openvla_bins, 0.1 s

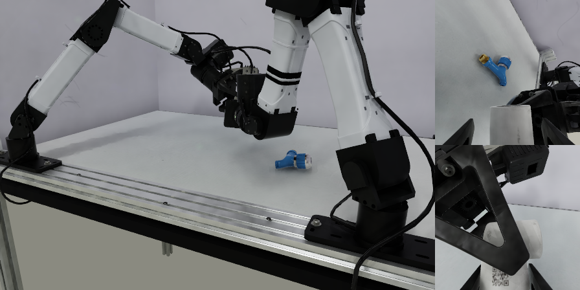R 63 -90 897, -6 -21 98, 99 7 7, 41. L 68 -110 910, 66 63 -41, 0 -55 -84, 68. Camera 294, 0 -96 -29

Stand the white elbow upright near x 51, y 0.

128 128 128 128 128 128 0 128 127 128 128 129 128 183
